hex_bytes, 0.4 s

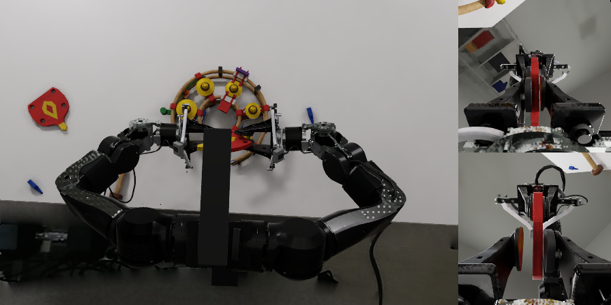R 23 1344 239, -100 3 2, 0 56 -83, 24. L -24 1362 246, 100 -5 0, -3 -55 83, 10. Camera 1560, 0 99 15, 100 0 0

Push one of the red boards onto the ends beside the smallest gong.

8078068017EA7F381DFFF7FF8097FE7F67FB7F1FFF
